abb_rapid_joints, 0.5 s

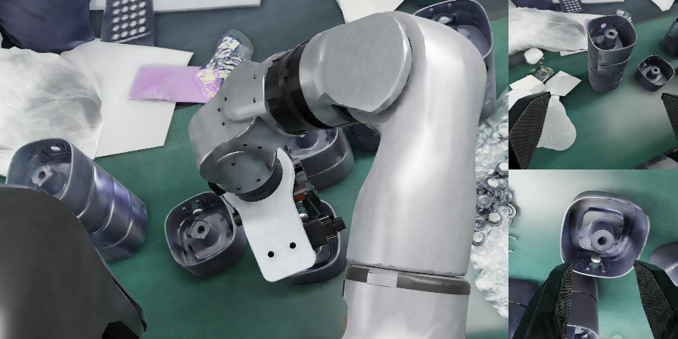R joints -113 -42 110 -6 -1 -28 53, 230 -46 88, -1 0 -100, -18 98 0, 44. L joints 34 65 99 -35 -57 84 -64, 169 280 260, 76 -32 -57, -38 -92 1, 82. Camera -48 -193 702, 47 25 -84, -9 -94 -33
T_ROB_R: MoveAbsJ [-113.1,-42.0,110.5,-6.4,-1.3,-27.9,53.3], vmax, fine, tool0;
T_ROB_R: g_MoveTo 43.6;
T_ROB_L: MoveAbsJ [34.4,65.3,99.4,-35.1,-56.8,83.9,-64.2], vmax, fine, tool0;
T_ROB_L: g_MoveTo 82.2;

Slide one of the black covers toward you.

T_ROB_R: MoveAbsJ [-108.4,-35.2,98.0,3.1,-44.8,-66.5,28.1], vmax, fine, tool0;
T_ROB_R: g_MoveTo 42.2;
